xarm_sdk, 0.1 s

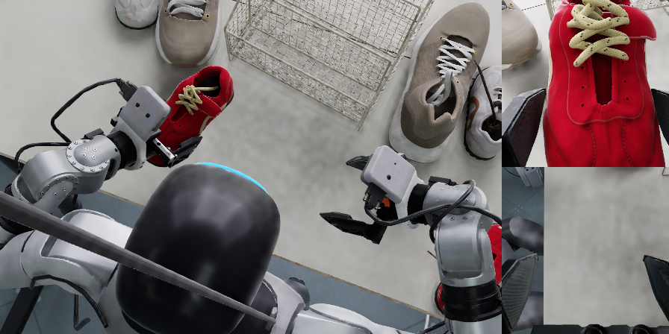R 209 -98 143, 2 82 -58, 99 -11 -13, 80. L 226 156 114, 76 -34 -55, -41 -91 1, 75. Camera -45 -69 953, 28 11 -95, 37 -93 0
right.set_servo_cartesian([209.2, -97.7, 143.0, -167.7, -53.7, 73.8])
right.set_gripper_position(850)
left.set_servo_cartesian([225.8, 155.8, 114.5, 179.2, -56.5, -23.3])
left.set_gripper_position(796)

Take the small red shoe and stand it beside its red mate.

right.set_servo_cartesian([216.6, -107.3, 159.0, -173.6, -53.5, 80.1])
left.set_servo_cartesian([224.3, 126.4, 118.8, 179.6, -57.0, -38.8])
left.set_gripper_position(584)
